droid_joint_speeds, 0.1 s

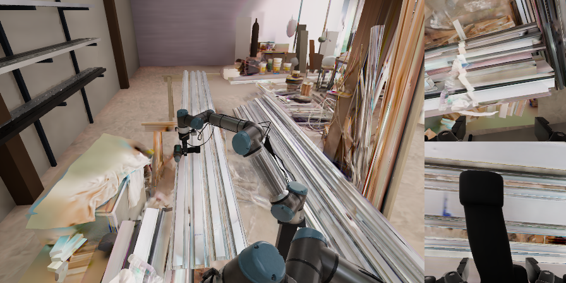R joints 63 -49 51 -92 -90 -48, 746 -617 967, 0 0 -100, -36 93 0, 75. L joints 73 -127 112 -104 -82 -15, 372 442 1188, 51 -1 -86, 0 100 -2, 88. Camera 255 727 1855, 19 -85 -49, -98 -21 0

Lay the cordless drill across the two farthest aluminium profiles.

[-0.01, 0.01, 0.00, -0.01, 0.00, -0.01, 0.61, 0.00, 0.00, 0.00, 0.00, 0.00, 0.00, 0.00]
